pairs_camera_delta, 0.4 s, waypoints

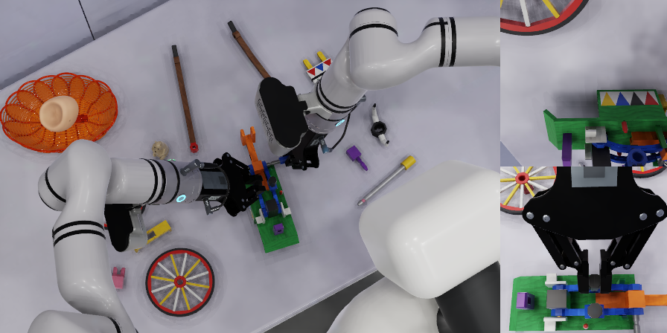R 61 -15 1214, -26 40 88, -30 -90 32, 10. L 10 28 1168, 68 4 74, -29 -91 31, 10. Camera 1205, 0 -33 -94

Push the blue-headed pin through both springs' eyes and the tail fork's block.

R: position x=-6 y=+2 z=+0 rotation rx=+0.3 ry=+0.3 rz=+0.4 grip=-4 | L: position x=+0 y=+0 z=+0 rotation rx=-0.2 ry=+0.0 rz=+0.0 grip=-10
